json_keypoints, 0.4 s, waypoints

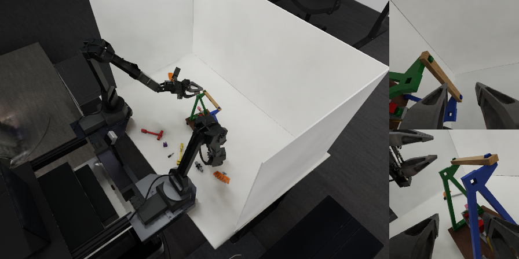R 303 -122 187, 50 87 -3, 78 -46 -42, 54. L 358 17 279, 86 -43 -28, 6 -45 89, 33. Camera -222 -696 1231, 36 46 -81, 79 -61 0
{"right": {"points": [243.1, -226.1, 190.5, 273.4, -104.8, 202.7, 331.6, -139.0, 171.8]}, "left": {"points": [255.3, 69.0, 312.3, 359.8, 5.0, 302.8, 356.5, 28.7, 255.4]}}

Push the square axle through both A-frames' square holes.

{"right": {"points": [203.4, -161.2, 260.7, 257.6, -48.4, 249.0, 299.2, -97.2, 210.6]}, "left": {"points": [276.0, 139.1, 317.7, 360.3, 67.9, 263.2, 360.8, 112.5, 232.6]}}
